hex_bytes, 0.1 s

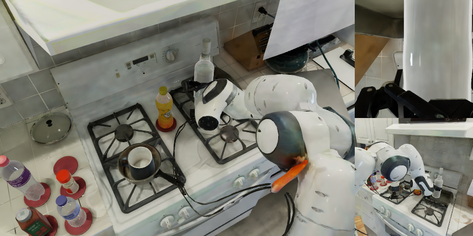R 113 830 862, 2 31 95, -100 2 2, 86. Camera 959, 0 79 61, 100 0 0

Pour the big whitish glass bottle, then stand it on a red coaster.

800800800800800800000
